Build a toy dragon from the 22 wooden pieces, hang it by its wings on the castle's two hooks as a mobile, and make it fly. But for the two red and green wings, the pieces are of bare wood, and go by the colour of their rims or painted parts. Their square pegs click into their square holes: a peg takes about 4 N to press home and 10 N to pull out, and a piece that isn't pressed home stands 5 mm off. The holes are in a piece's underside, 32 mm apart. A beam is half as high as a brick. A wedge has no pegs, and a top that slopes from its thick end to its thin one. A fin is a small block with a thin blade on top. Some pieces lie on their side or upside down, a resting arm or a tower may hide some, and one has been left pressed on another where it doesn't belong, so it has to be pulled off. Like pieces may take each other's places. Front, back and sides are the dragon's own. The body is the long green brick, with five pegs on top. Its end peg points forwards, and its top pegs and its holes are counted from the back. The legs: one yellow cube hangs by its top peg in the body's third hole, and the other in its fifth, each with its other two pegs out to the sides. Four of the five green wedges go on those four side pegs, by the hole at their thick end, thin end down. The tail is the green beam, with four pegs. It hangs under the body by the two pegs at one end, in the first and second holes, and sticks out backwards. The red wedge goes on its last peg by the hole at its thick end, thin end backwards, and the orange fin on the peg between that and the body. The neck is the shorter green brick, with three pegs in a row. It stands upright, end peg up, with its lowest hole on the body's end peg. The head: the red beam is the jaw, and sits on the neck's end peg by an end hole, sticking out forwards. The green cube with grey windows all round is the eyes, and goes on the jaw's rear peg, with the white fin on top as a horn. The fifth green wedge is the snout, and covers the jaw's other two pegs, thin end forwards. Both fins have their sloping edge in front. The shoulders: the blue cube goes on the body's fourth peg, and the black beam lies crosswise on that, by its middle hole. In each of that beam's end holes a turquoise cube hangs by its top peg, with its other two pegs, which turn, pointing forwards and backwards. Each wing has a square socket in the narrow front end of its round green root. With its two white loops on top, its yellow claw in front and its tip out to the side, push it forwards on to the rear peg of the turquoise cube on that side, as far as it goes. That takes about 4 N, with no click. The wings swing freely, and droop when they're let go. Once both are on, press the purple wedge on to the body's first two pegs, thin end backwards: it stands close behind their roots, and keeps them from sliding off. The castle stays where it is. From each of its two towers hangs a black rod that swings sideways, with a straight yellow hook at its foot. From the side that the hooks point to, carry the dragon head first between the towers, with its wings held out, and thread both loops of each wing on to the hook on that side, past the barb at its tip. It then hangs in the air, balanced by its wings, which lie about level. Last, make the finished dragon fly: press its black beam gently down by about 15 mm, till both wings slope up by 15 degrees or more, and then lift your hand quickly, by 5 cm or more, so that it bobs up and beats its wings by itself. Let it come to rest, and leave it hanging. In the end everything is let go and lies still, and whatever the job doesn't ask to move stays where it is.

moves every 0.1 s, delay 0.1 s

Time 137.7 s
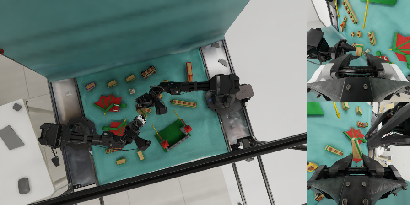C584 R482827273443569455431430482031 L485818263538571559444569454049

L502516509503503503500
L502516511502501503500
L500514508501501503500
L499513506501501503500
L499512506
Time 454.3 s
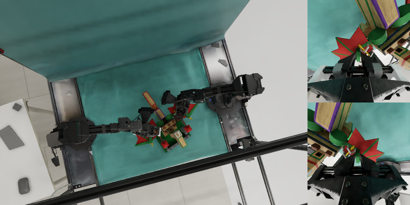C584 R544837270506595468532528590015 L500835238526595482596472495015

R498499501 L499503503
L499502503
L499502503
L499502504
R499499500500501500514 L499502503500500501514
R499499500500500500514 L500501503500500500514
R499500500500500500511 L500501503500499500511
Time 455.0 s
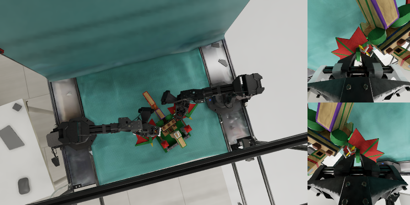C584 R543836269505594468533529590026 L500835239527595482596472495026

R503503502 L498502498
R503504502 L497503496
R503504502 L497502496
R503503502 L498502496
R504504502 L498502495
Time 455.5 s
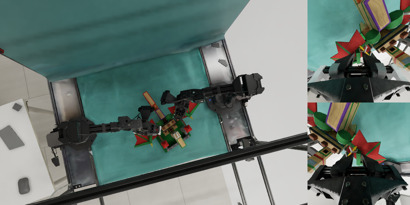C584 R543836270505595468532529590027 L500834240527595482596472496027

R504503501 L499500495
R503501501 L499499496
R502499501 L499497498
R501496502 L499495499
R500495502 L500494499
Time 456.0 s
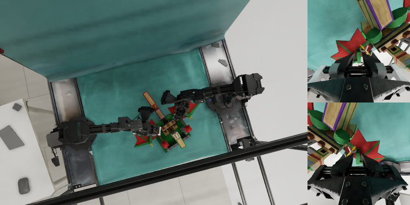C584 R544837270506595468533528590027 L500835239526595482596473495027

R499493502 L500491500
R498491502 L500489500
R497487502 L499486501
R496484503 L499482502
R495479504 L498478504
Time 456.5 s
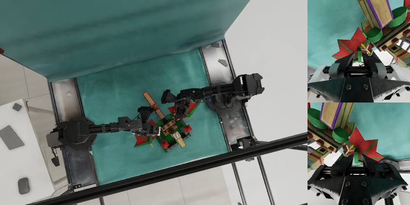C584 R545835271508595469533527590027 L499833239524595481597474495027

R495476505 L498476504
R494473505 L497473505
R495472506 L496471507
R496475505 L496475507
R496479504 L497479506
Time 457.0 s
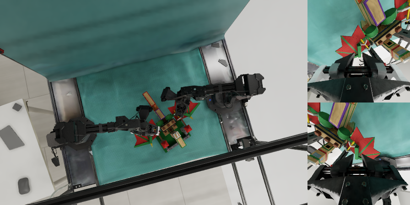C584 R544827274508595468533527590027 L497825240524595481596474494027

R496486502 L499485504
R497490501 L501489503
R497491500 L501492503
R496492500 L501493503
R497492499 L501493503
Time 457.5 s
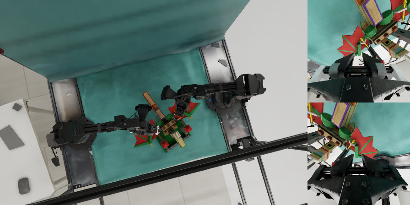C584 R544825275508595468533527590027 L496823240524595481596474494027

R497493499 L501493503
R498495500 L502495502
R498497500 L501497501
R499498500 L500498501
hold
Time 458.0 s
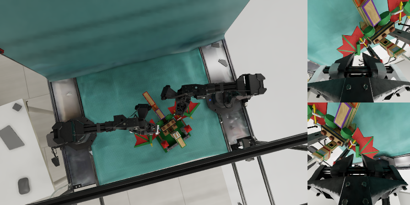C584 R543824274506595468533528590027 L496821241526595482596473495027

hold
hold
hold
R500500500500500500472 L498498500504504497513
R500500500500500500472 L496497502507507495513
R500500500500500500486 L490497502513514493507
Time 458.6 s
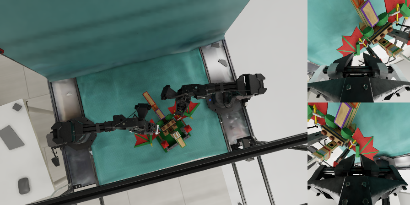C584 R543823274506595468533528590000 L496819242529594485595469492038

L486499500517519492500
R495497496501504498500 L484497499521524490500
R490494492501507496500 L483497500523526489500
R481491484503513492500 L483496501525527490500
R477489476504516489500 L483497501526527490500
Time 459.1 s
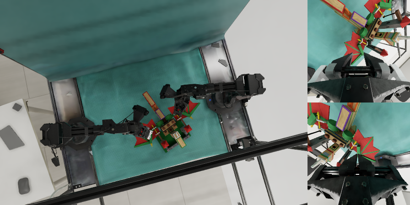C584 R539821273506595469544525586000 L490815244543590502579463451039

R472487467506520488500 L484497500527528491500
R470487463507523488500 L484497499527528491500
R473490462508523489500 L485499498526526492500
R477492463508521490500 L487499497524525493500
R484503469507517492500 L489502496521522495500
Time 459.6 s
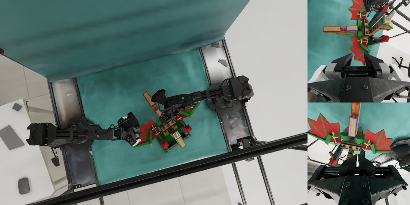C584 R527815259512596475577507564000 L483809245561578515546480414039

R489513474506513494500 L491503495518519496500
R494518484504507496500 L493506495514514498500
R498519492502502498500 L495507496511511499500
R500512496 L497509496508508501500
R503508498 L499509496506506501500
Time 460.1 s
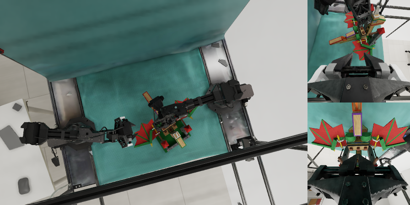C584 R523819253513596477584501554000 L480807245570570518528496404039

R504506498 L500511496504504502500
R504506499 L501511496503503502500
R504506499 L501512496502503503500
R505506498 L501512496501502503500
R504504498 L501512496501502503500
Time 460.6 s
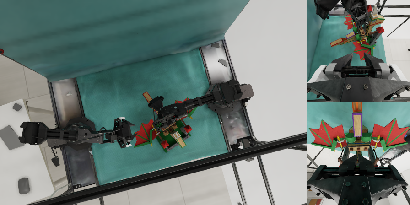C584 R523820253514596477584501554000 L479807245570569518526499403039

R502502499 L501511497501502503500
L500507498
L501503499
hold
hold
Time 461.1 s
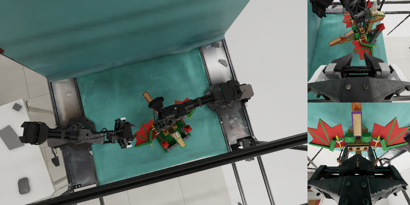C584 R524821252515596478584500554000 L480809244569570517524500403039

hold
hold
R501505500
R501509500
R501511500
R501511499
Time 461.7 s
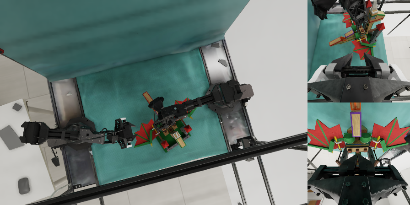C584 R524824253515596478584499554000 L480810244569570517524500403039

R501511499
R501510499
R500507499
R500506499
R500507499
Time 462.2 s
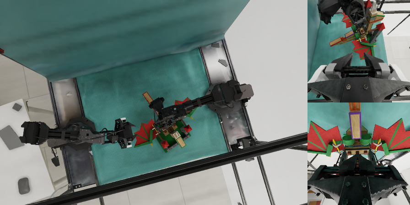C584 R525828252515596478585499553000 L480810244569570517524500403039

R500507499
R500508500
R500508500
R500505500
R500504500
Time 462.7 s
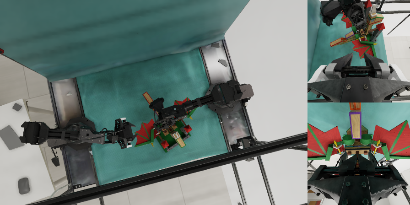C584 R525830252514596478584500554000 L480810244569570517524500403039

R500503500
R501503500
R501503500
R500502500
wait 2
R500451500
R500400500
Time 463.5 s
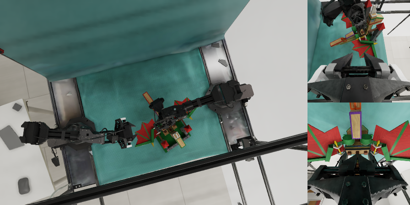C584 R525827252516596478584498554000 L480810244569570517524500403039

R499408500
R500445500
R499478500
R499488499
R499492499
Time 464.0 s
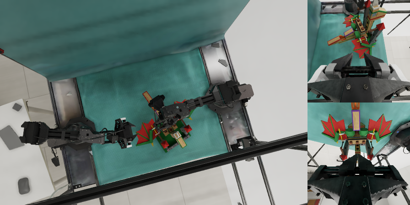C584 R525804253516596479583498555000 L480810244569570517524500403039

R499493499
R499493499
R499493499
R499495500
R499496500
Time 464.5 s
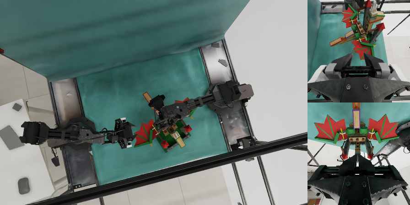C584 R525803252515596478584499555000 L480810244569570517524500403039

R500498500
R500498501
hold
hold
hold
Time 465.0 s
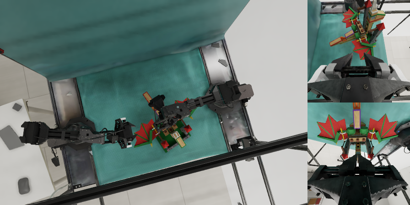C584 R525803252515596478584499555000 L480810244569570517524500403039

R501499506497496502540
R502499510495491503540
R505499521491482507529
R507500529489476509509
R510500534487472513500
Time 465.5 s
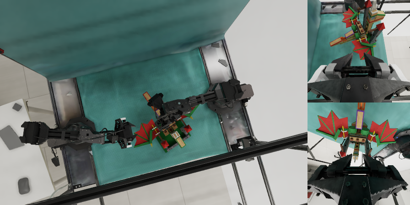C584 R525802257513595472570512571039 L480810244569570517524500403039

R512501536486471515500
R515502533486470518500
R516504531486470519500
R517505529487471522500
R517507527488472524500
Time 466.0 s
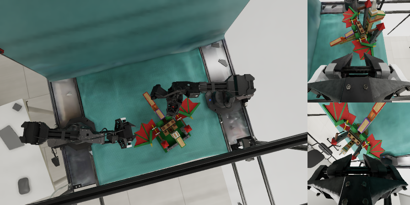C584 R531801271503590456519542588039 L480810244569570517524500403039

R518508524491474526500
R518510523492475527500
R518512520494475528500
R517513519496477529500
R516515517499479530500
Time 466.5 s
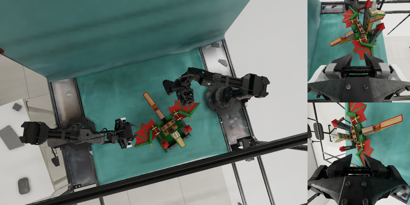C584 R539803281484582446460545580039 L480810244569570517524500403039

R517515515501480530500
R515516513502483528500
R513517511503485526500
R509516508503489520500
R507515507503491516500
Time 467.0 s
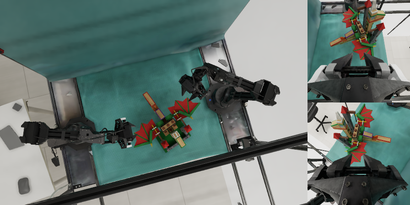C584 R546806287464575444424511564039 L480810244569570517524500403039

R504513504502494511500
R503511503500497507500
R501510501
R500509500
R499508500497500498500
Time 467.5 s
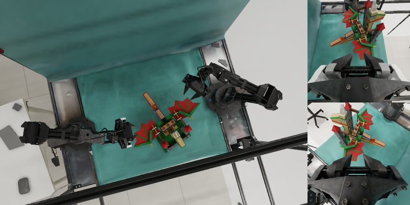C584 R548808288457572445420498560039 L480810244569570517524500403039

R499508500497500497500
R499508500497500497500
R498508500497500497500
R499506500498500498500
R499504500
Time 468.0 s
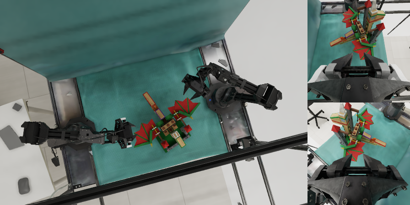C584 R547809288458572444420500560039 L480810244569570517524500403039

hold
hold
hold
hold
hold
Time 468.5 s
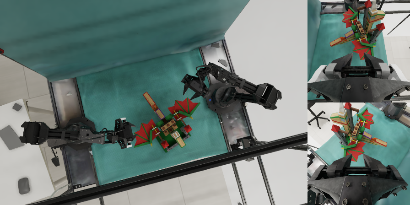C584 R547810288459571443420501559039 L480810244569570517524500403039

hold
hold
hold
hold
hold
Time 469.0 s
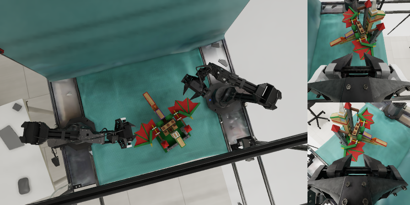C584 R547810288459571443420501559039 L480810244569570517524500403039

hold
hold
hold
hold
hold
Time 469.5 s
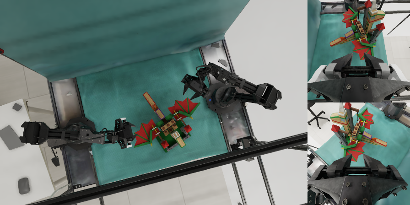C584 R547810288459571443420501559039 L480810244569570517524500403039

hold
hold
hold
hold
hold
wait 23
done
